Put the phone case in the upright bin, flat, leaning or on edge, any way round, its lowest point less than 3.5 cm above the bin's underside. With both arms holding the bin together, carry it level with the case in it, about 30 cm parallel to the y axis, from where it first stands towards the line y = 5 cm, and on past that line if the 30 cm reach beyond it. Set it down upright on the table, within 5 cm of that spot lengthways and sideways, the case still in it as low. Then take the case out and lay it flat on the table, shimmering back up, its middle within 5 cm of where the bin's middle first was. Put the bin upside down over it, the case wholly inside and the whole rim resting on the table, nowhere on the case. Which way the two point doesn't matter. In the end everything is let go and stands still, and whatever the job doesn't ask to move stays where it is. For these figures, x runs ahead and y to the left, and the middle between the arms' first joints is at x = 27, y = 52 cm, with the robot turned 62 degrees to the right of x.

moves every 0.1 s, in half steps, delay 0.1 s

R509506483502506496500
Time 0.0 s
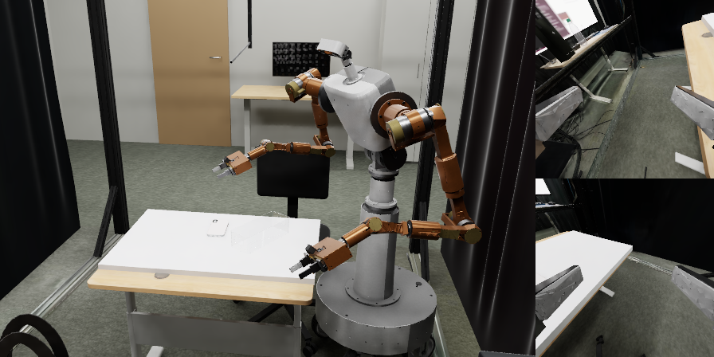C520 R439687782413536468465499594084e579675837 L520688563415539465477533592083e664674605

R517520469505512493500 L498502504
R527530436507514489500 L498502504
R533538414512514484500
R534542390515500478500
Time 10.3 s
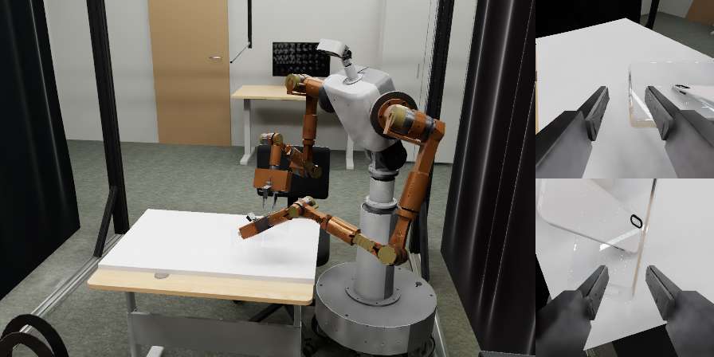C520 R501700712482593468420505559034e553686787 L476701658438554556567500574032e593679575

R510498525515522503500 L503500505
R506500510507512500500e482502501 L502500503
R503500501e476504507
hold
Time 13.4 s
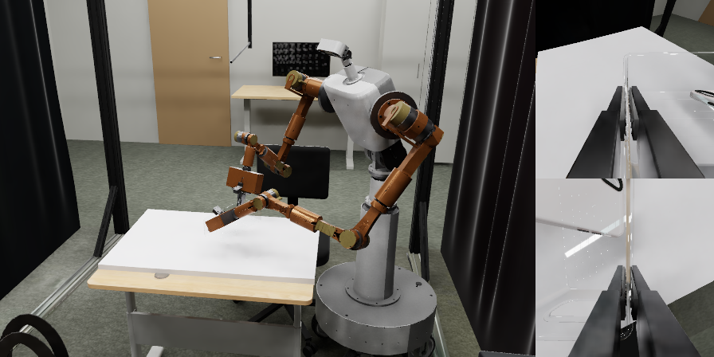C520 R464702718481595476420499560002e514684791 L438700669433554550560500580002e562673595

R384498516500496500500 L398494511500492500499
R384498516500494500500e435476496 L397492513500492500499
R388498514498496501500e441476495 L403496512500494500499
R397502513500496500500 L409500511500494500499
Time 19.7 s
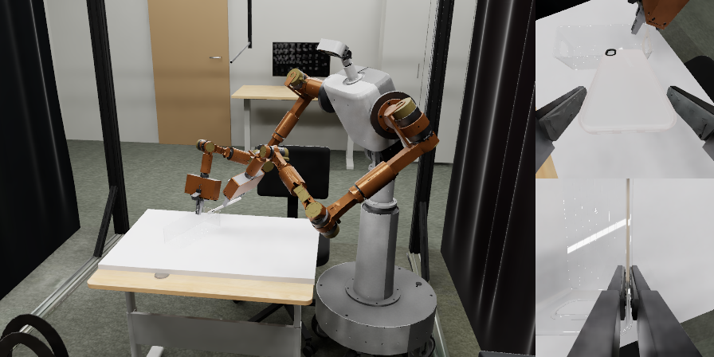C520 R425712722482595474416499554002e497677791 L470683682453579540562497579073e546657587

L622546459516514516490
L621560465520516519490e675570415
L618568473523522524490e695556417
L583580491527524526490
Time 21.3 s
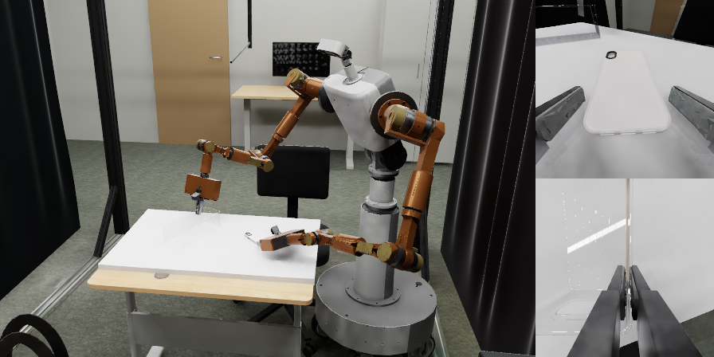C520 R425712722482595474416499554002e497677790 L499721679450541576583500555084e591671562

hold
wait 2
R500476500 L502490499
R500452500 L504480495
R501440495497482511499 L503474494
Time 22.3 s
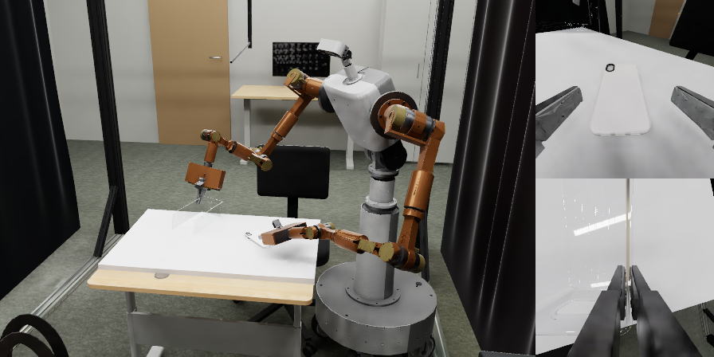C520 R427698719474589463405483526002e497678796 L500712676450540577582493557084e591668557

R515490478495454531499e523514540 L480462461524486477500
R516492475494454529499e523512535 L476466458526486473500
R516490472494456529499 L475472457528486472500
R520488470494456529499 L470470455528484472466
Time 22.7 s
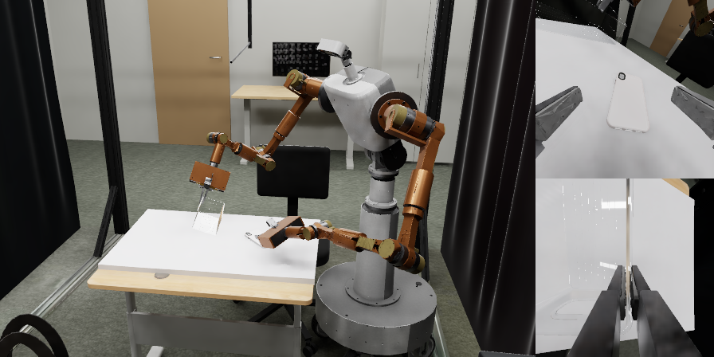C520 R430696714469581450408461494002e500680805 L495704668449534579572466561084e587661549

R522488466494454529499 L473474458530484471466
R524486465494454529499 L474474459526486473485
R525484463494456529499 L475476461523488475500
R528482461494456529499 L479480471521490481500
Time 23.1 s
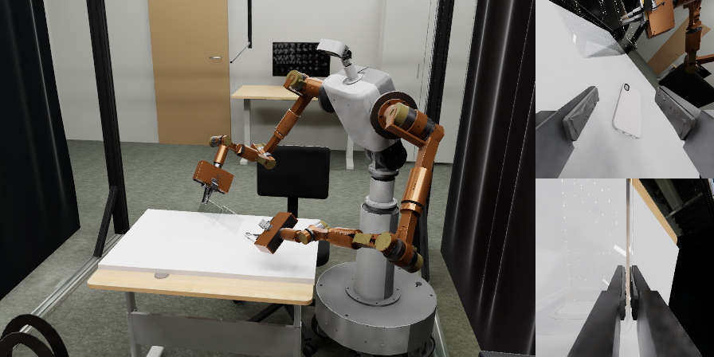C520 R435692706472571436426441467002e500680812 L490699660447528580555440558051e583653542

R531482461494458529499 L483484475517490486500
R525484472496468521499 L489488481510494490500
R520488479496478514499 L493492488507496492500
R510494490499488505499e502502496 L493494492
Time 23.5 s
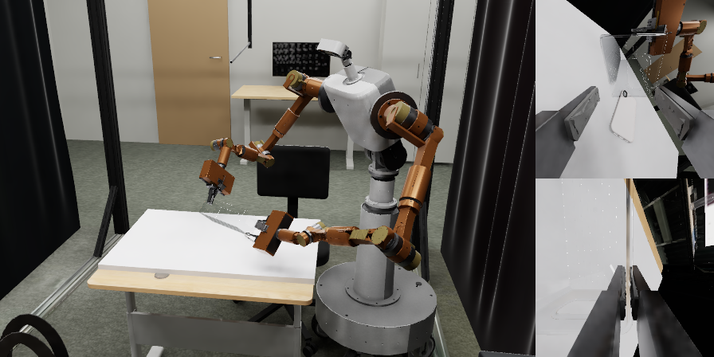C520 R441690700478565427447429453002e498679816 L487696656445525580547430554051e580649539

R502498496e505502493
hold
hold
hold
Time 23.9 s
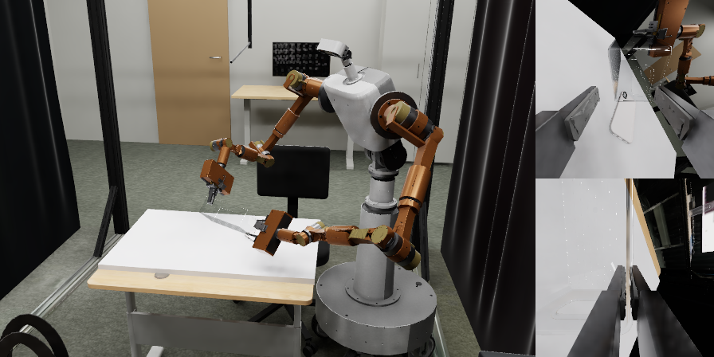C520 R441690700479565427448429452002e498679816 L487696656445525580546430554051e579648539

hold
L487508514
L477518527502500499500
L475516533
L476512530
L481508527
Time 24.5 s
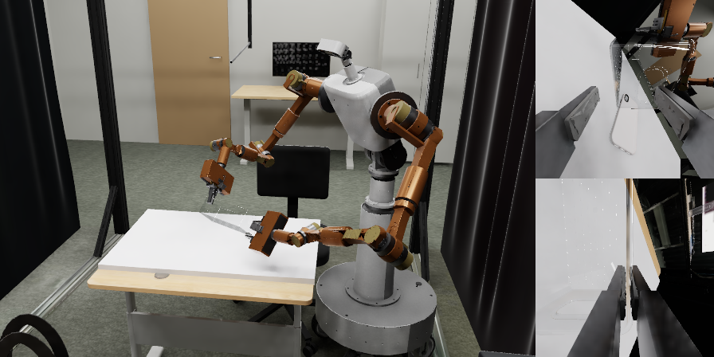C520 R441690700479565427448429452002e498679816 L482699661445525580546429554051e575651543

L484506525
L485506522
L487506521
L492504514499500498466
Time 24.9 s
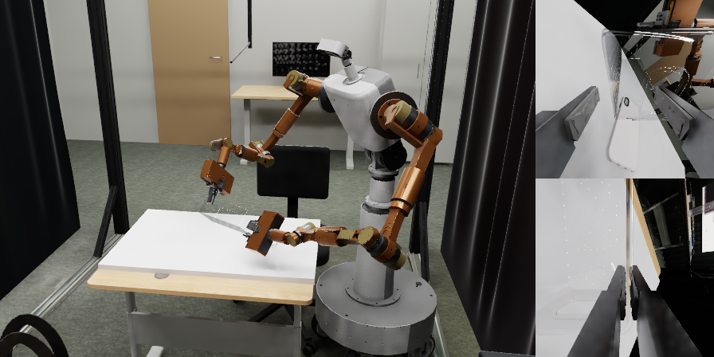C520 R441690700479565427448429452002e498679816 L480701666446525580546429554051e572653547

L499502505499500498466
L500500500500500500485
L500500500500500500488
L500500500500500500488
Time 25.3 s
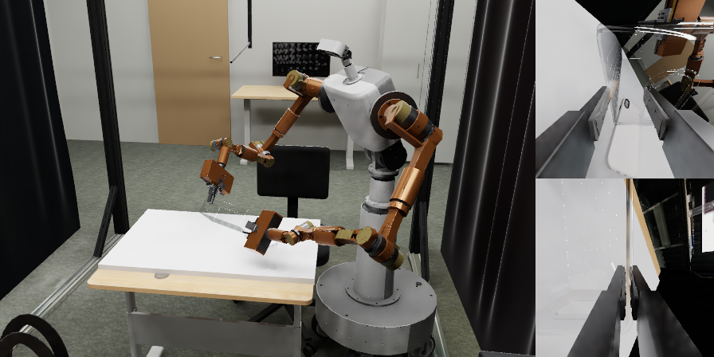C520 R441689700479565427448429452002e498679816 L479701666446526580545429554030e572654548

L500500500500500500488
R500500500500500500525
R500500500500500500525
R500500500501500502511
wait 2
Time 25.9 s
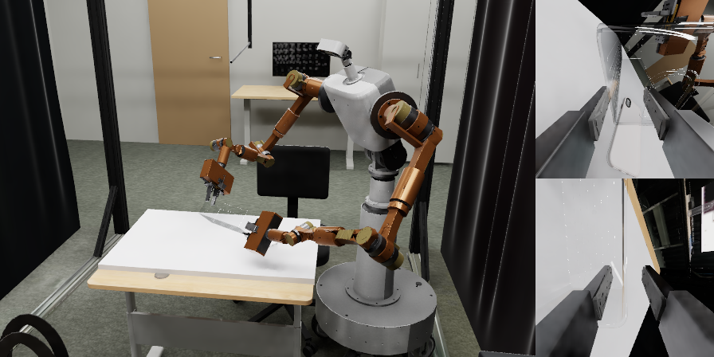C520 R441689700478565427448429452026e498679816 L479702666446527580545429554030e572654548

hold
R505486516
R510474529
R510454554
R510440573
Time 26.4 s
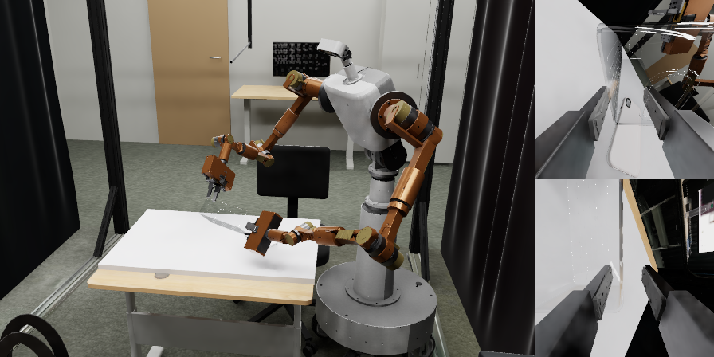C520 R443683705479565427448429452026e497678820 L479702666446527580545429554030e573655549

R489444580 L503498498493502511490
R472452579 L508498498484502521490
R471466561 L514498496475504528490
R479478540 L519496496468506537490
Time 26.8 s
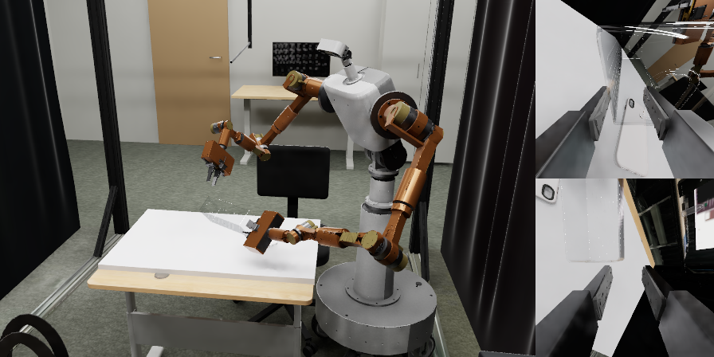C520 R439672721478565427448429453026e494675829 L480701665444528578556444561029e579659550

R489492518 L520494495464508542490
R498498504 L521494497464508542490
L521492497464506542490
L521490497464506542490
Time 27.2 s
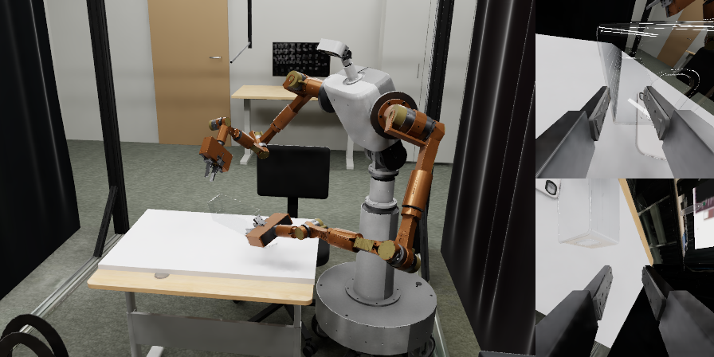C520 R438671723478565427448429453026e493673832 L484699664439530573572483567029e591667555

L522490499464508542490
L521488497464508542490
L522488499462506543490
L523488500462506543490
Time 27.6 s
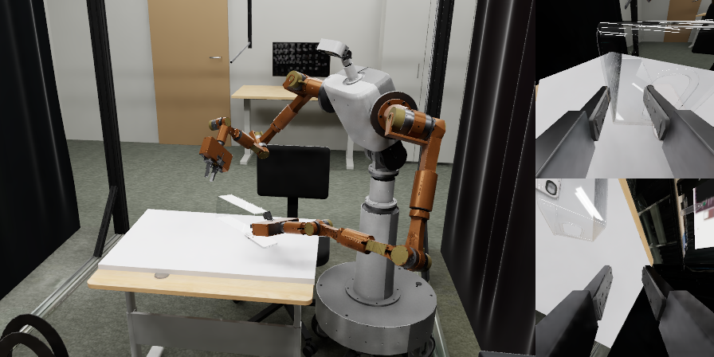C520 R438671723478565427448429453026e493673832 L488696664433529568574526562029e602672559

L525488504464508542490
Re508506493 L526488501462508543490
Re508506493 L527486503463508544490
L530488504463508544490
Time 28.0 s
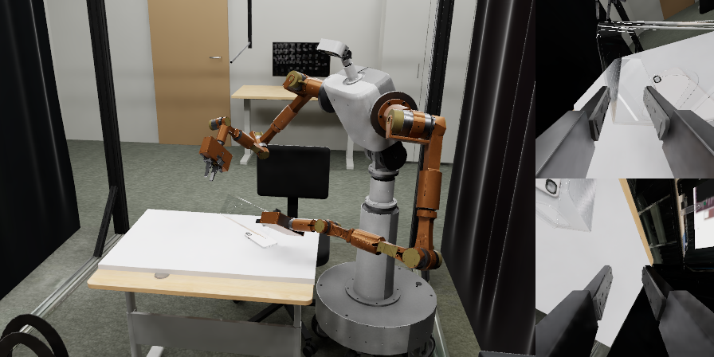C520 R438671723478565427448429453026e493674831 L494693664428525565562565544029e612675563

L530490504463506544490
L531492505462506543490
L533494509461508544490
L535496508462508545490
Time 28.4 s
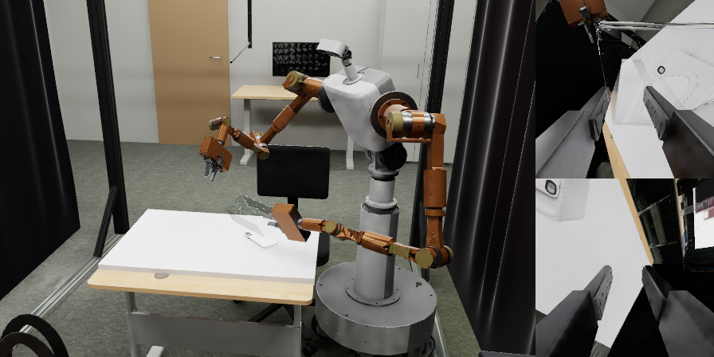C520 R438671723478565427448429452026e493674831 L500691665424519563537592517029e623677569

L535504508463508544490
L535510508466508541490
L524518505477504527490
L513526502487502514490
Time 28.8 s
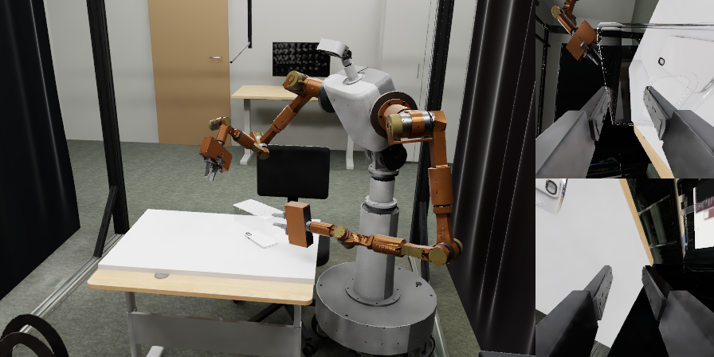C520 R438671723478565427448429452026e493674831 L506693667424512563509599492029e634679576

L505516501496500505490
L501504502
hold
hold
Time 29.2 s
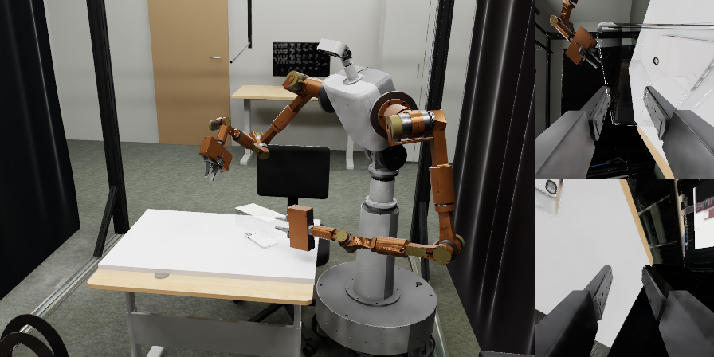C520 R438671723478565427448429452026e493674831 L507695667423512563507599490029e637679581

hold
L499512498
L497524495500496500490
L498524497
L503522501
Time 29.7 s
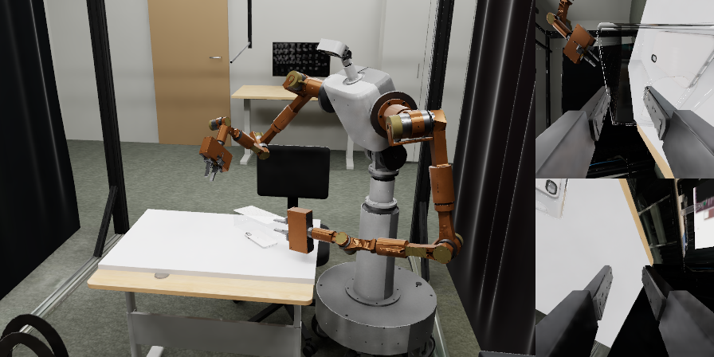C520 R438671723478565427448429452026e493674831 L507699666422512562507599490029e638680583

L500520500
L500520500
L500522500494500494540
L502524499487500489540
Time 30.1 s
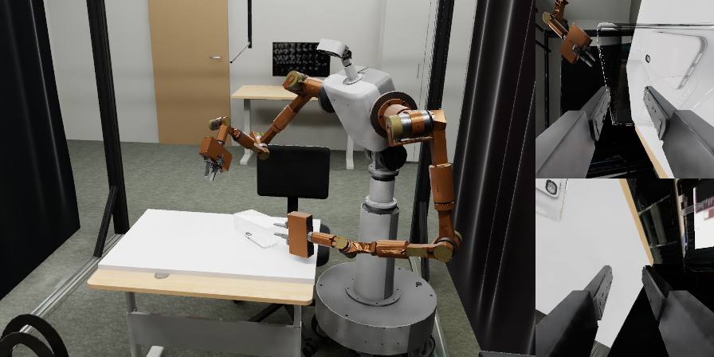C520 R438671723478565427448429452026e493674831 L507703666422514561509599489045e638680584

L501524497482500489533
L501522497481500488510
L499512498489500493500
hold
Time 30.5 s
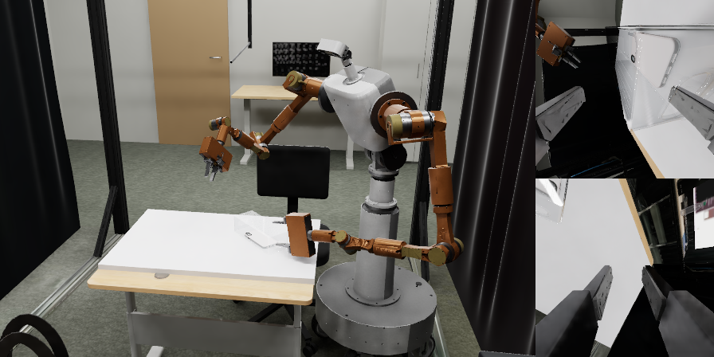C520 R438671723478565427448429452026e493674831 L507706666424526560515596478079e632679575

hold
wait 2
L505502497
L509504492
L518504487
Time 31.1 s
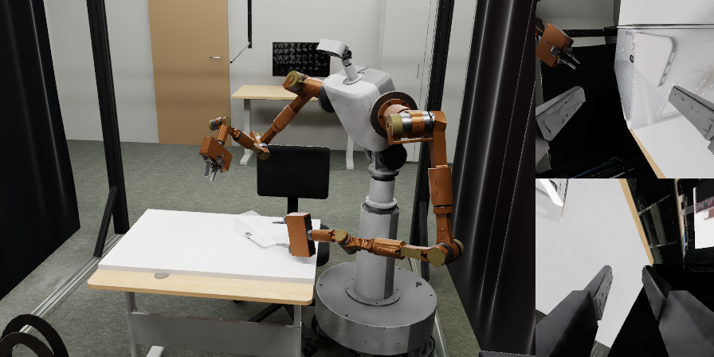C520 R438671723478565427448429452026e493674831 L508707665424526559516596478079e633678574

L521500484
L527500480
L533500474
L542494469
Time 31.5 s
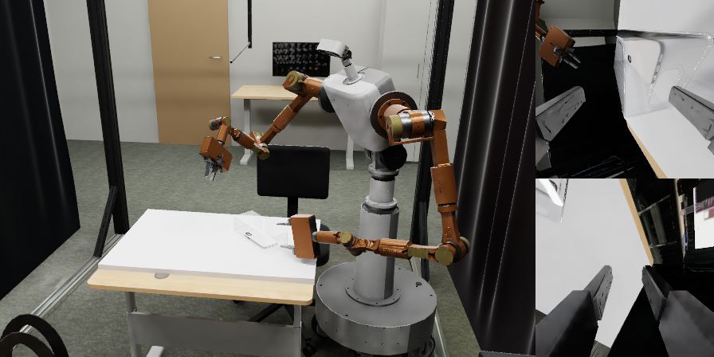C520 R438671723478565427448429452026e493674831 L513707662424526559516596479079e639675572

L548490463
L543488466
L533486474
L518492487
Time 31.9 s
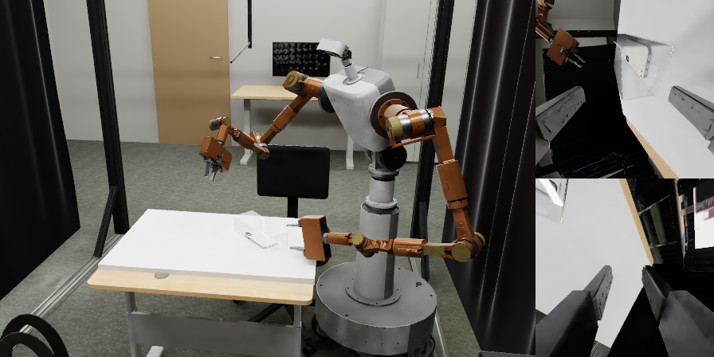C520 R438671723478565427448429452026e493674831 L521704655424526559516596479078e648671569

L507500496
hold
hold
hold
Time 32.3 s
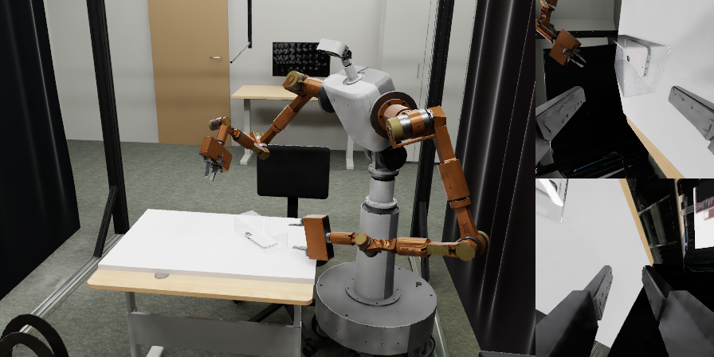C520 R438671723478565427448429452026e493674831 L522703654424526559516596478079e649670568

hold
hold
hold
hold
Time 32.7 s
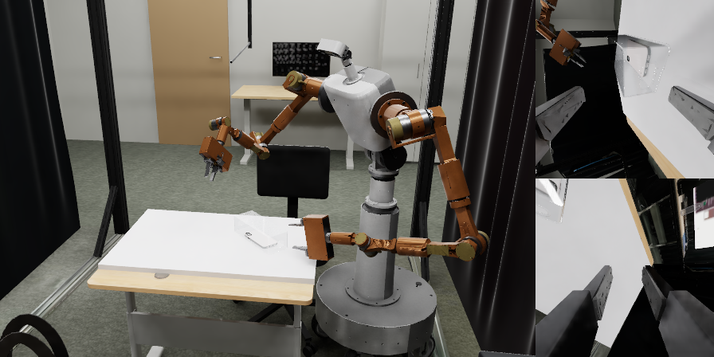C520 R438671723478565427448429452026e493674831 L522703654424526559516596478079e649670568

hold
hold
hold
hold
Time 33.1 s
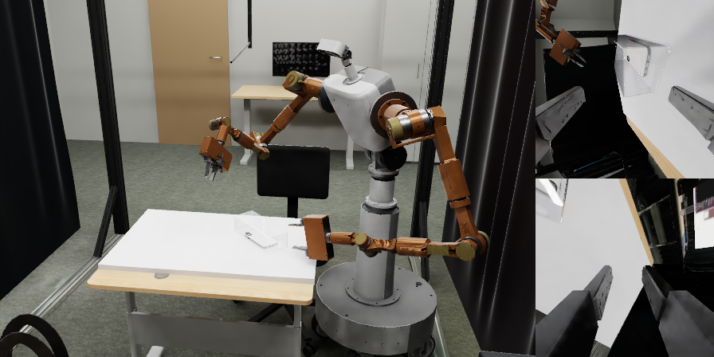C520 R438671723478565427448429452026e493674831 L522703654424526559516596478079e649670568

hold
hold
hold
hold
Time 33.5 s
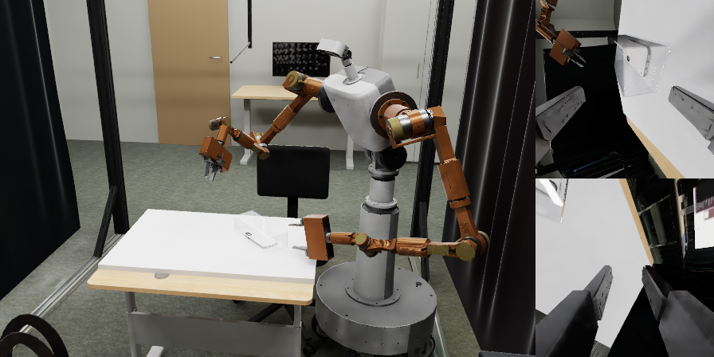C520 R438671723478565427448429452026e493674831 L522703654424526559516596478079e649670568

done
